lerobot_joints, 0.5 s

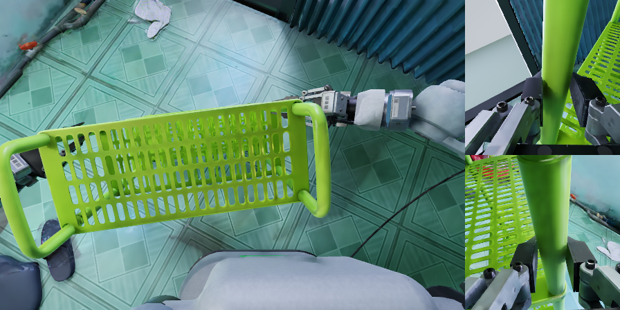R joints 41 20 -75 124 60 -6 -29, 401 2 601, 24 88 -40, 92 -8 38, 23. L joints -24 30 71 -98 -77 -32 66, 349 419 611, 65 -75 -8, -73 -60 -34, 23. Camera 159 103 1103, 26 0 -97, -1 -100 0
{"right_j1.pos": 41.3, "right_j2.pos": 19.6, "right_j3.pos": -74.7, "right_j4.pos": 123.6, "right_j5.pos": 60.4, "right_j6.pos": -6.2, "right_j7.pos": -29.0, "right_grip.pos": 23, "left_j1.pos": -23.7, "left_j2.pos": 29.5, "left_j3.pos": 71.4, "left_j4.pos": -97.9, "left_j5.pos": -76.6, "left_j6.pos": -32.4, "left_j7.pos": 65.5, "left_grip.pos": 22}

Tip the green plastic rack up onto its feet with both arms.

{"right_j1.pos": 41.4, "right_j2.pos": 19.8, "right_j3.pos": -74.2, "right_j4.pos": 123.8, "right_j5.pos": 60.6, "right_j6.pos": -6.1, "right_j7.pos": -29.0, "right_grip.pos": 0, "left_j1.pos": -24.0, "left_j2.pos": 29.7, "left_j3.pos": 71.2, "left_j4.pos": -97.9, "left_j5.pos": -76.8, "left_j6.pos": -32.3, "left_j7.pos": 65.5, "left_grip.pos": 0}
